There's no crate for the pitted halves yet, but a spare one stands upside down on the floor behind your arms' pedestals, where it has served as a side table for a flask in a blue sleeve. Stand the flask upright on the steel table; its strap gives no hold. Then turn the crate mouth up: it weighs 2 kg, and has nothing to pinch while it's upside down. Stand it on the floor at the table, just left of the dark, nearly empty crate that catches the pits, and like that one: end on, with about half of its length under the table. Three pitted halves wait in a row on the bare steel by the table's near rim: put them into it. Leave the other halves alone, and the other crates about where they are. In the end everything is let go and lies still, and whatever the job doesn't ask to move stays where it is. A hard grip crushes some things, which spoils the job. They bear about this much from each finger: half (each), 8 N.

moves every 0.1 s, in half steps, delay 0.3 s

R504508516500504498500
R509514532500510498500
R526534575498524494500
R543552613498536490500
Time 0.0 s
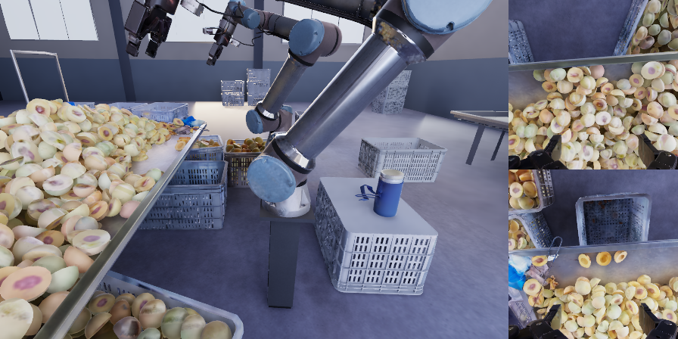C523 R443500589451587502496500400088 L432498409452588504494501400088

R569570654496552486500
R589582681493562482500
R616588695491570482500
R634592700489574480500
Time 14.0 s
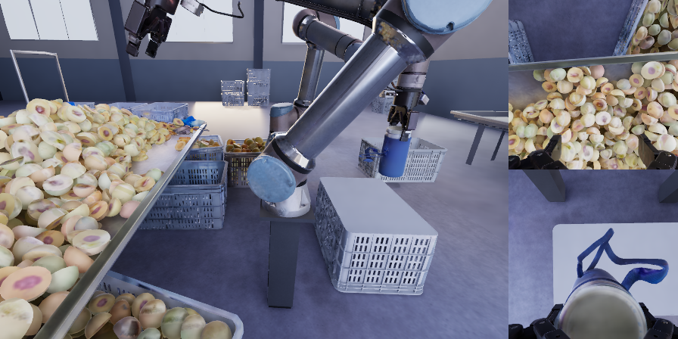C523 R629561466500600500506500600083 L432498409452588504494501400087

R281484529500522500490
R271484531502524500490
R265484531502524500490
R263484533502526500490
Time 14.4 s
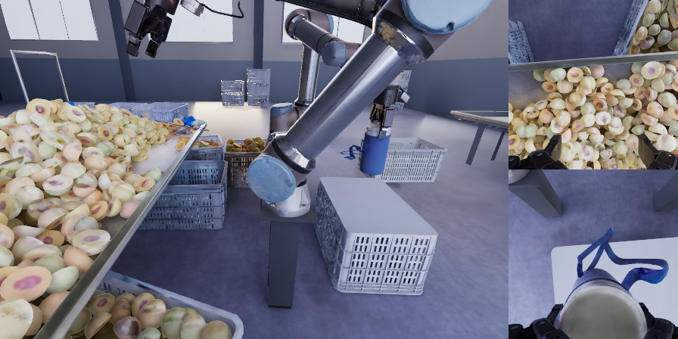C523 R610559467500600500513500599083 L432498409452588504494501400087

R263484533500526500490
R263484533500526500490
R263484533500526500490
R263484533500524500490
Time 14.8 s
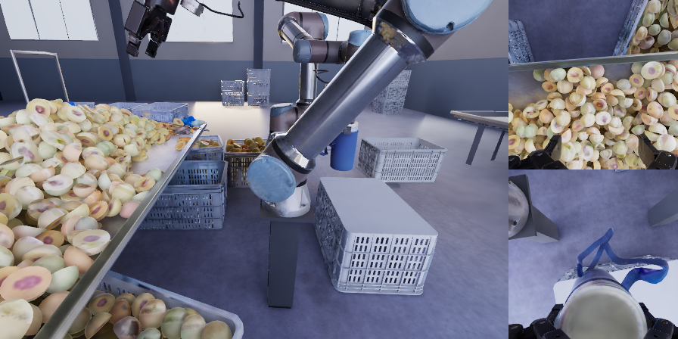C523 R578556471500600500524500597083 L432498409452588504494501400087

R263484533502524500490
R263484533502524500490
R263482533502526500490
R263482533500526500490
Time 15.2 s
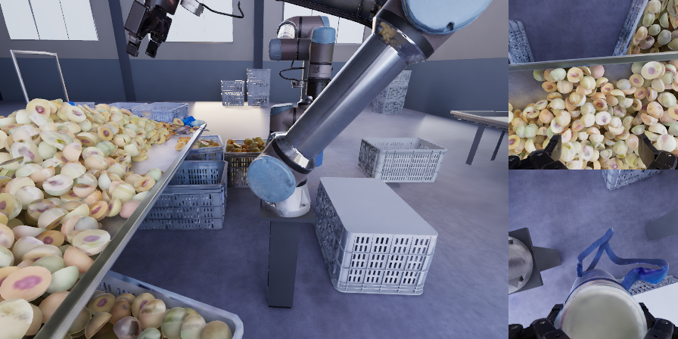C523 R549554474500600500534500594083 L432498409452588504494501400087

R263482535500526498490
R261480533500526500490
R261480533500526500490
R261482531500524498490
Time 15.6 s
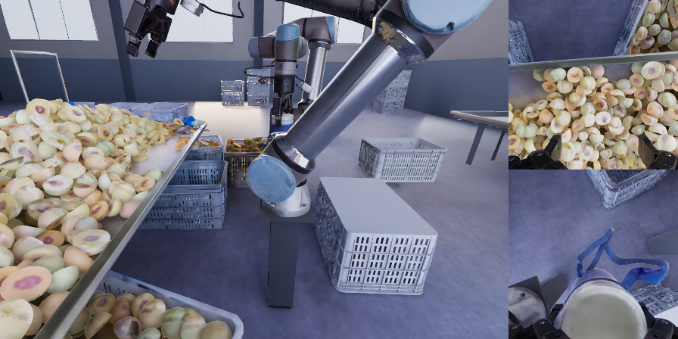C523 R524552477500600500543500590083 L432498409452588504494501400087

R261482531500524498490
R261482531500524498490
R261482531500526500490
R261482531500526500490
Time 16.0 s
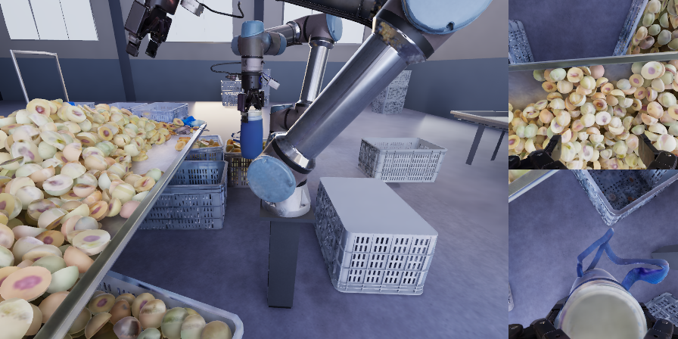C523 R492549481500600500553500585083 L432498409452588504494501400087

R259484531500526500490
R259484531500526500490
R259484531500526500490
R259484531500524500490
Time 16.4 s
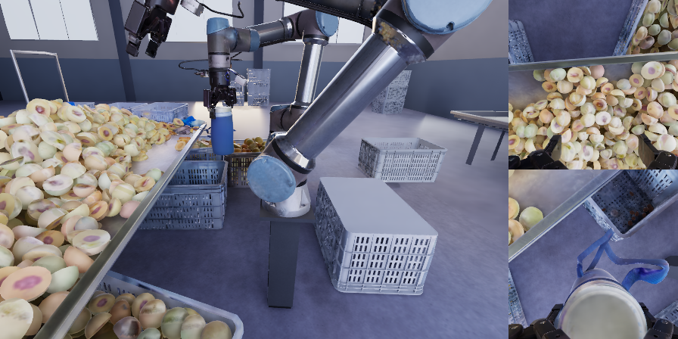C523 R467547484500600500561500579083 L432498409452588504494501400087

R259484531500524498490
R263488531500524498490
R265492531500524498490
R289524528500522498490
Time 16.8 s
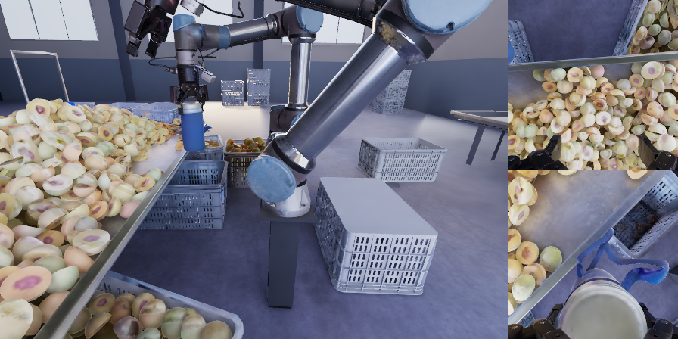C523 R438544487500600500569500572083 L432498409452588504494501400087

R311556526500520500490
R358584518500514500490
R396600513500510500490
R434592508
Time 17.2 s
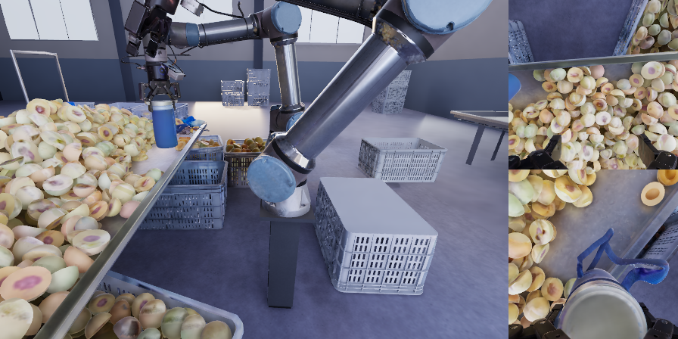C523 R408544491500600500577500564083 L432498409452588504494501400087

R460578505
R478554505
R490536504
R496522502
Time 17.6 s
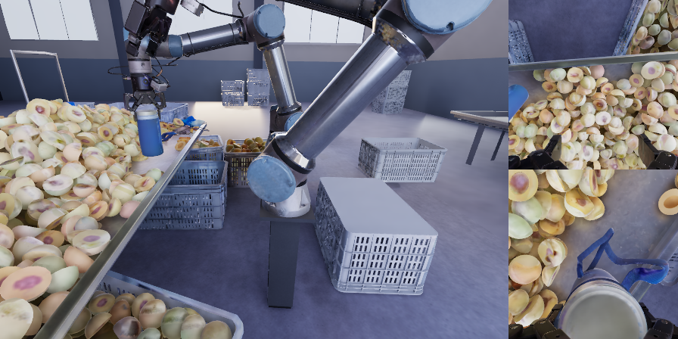C523 R396554492500600500579501561083 L432498409452588504494501400087

R498514502
R500508502
R500504502
R502500500
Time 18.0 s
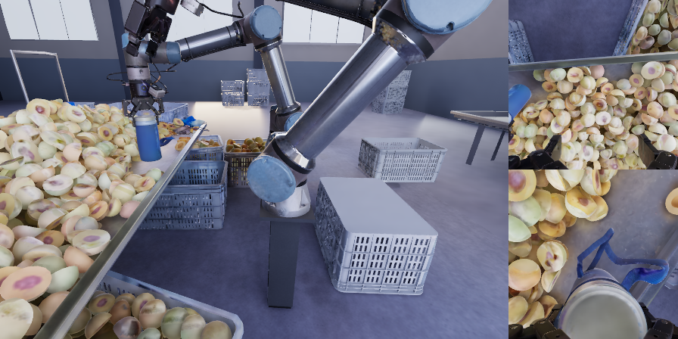C523 R394558492500600500579500561083 L432498409452588504494501400087

hold
hold
hold
R502512500
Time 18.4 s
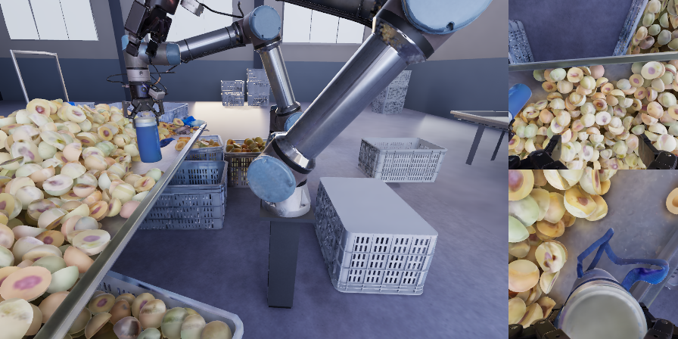C523 R394559493500600500579500561083 L432498409452588504494501400087

R500526500
R500546500
R500564498
R500564498
R500558498
R500546500
R500536500
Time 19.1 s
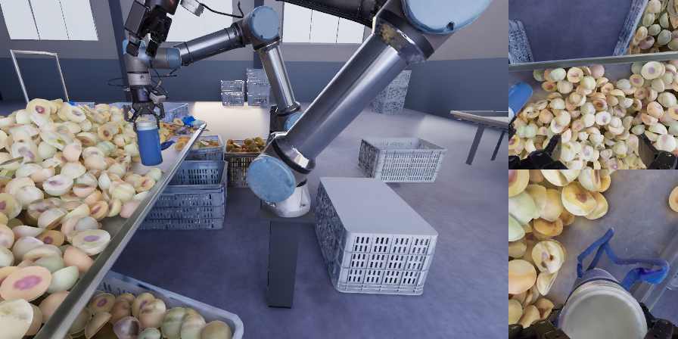C523 R395564493500600500579500561083 L432498409452588504494501400087

R498524500
R498516500
R498508500500500500514
R498506500500500500505
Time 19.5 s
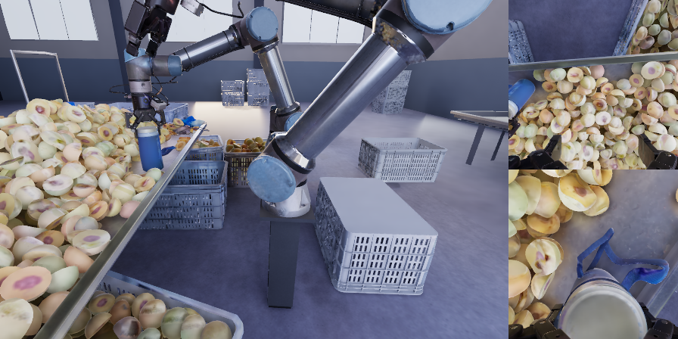C523 R395570493500600500579500561083 L432498409452588504494501400087

R500504500500500500505
R500502500500500500505
hold
hold
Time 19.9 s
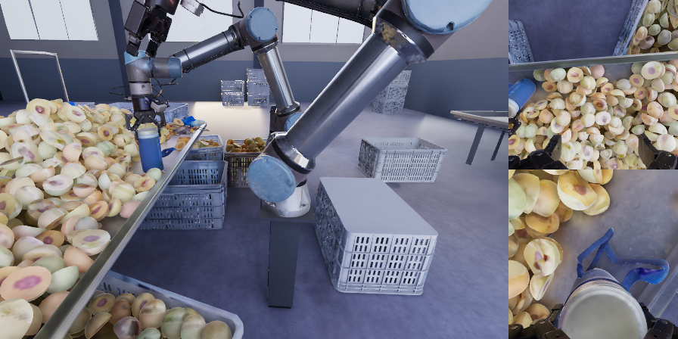C523 R395571493500600500579500561084 L432498409452588504494501400087

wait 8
R500488500
R498474500
R498452500
R498430498
R498408498
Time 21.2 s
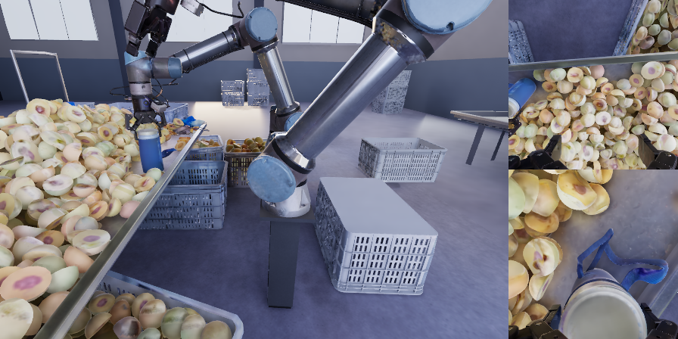C523 R395571493501600500579499561088 L432498409452588504494501400087

R498392498
R498370500
R498352500
R498354500
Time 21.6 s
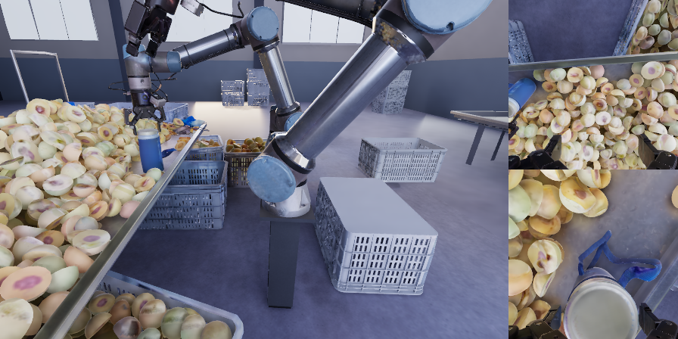C523 R395563493501600500579499561088 L432498409452588504494501400087

R500360500
R500388500
R500412500
R500440500
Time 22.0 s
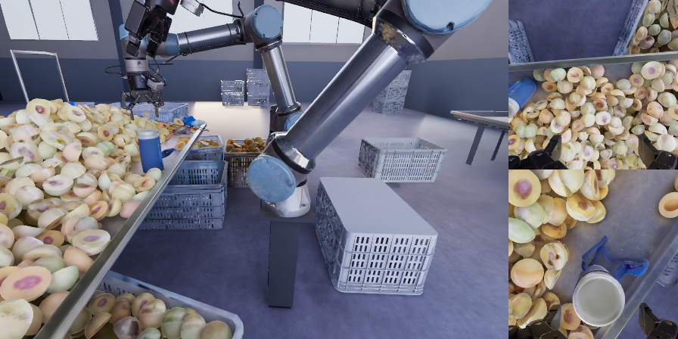C523 R395549493501600500579499561088 L432498409452588504494501400087

R500462500
R500476500
R500486500
R498490500
